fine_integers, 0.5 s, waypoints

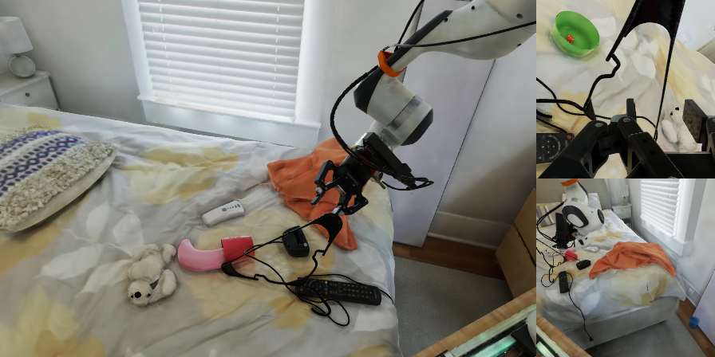R 409 298 224, -32 86 -39, 59 51 63, 49. Camera -51 667 710, 73 -36 -58, -43 -90 3
40911,29760,22413,-4973,-21492,-12173,4896

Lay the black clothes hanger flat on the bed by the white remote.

40801,32123,21707,-4986,-20485,-13179,4976
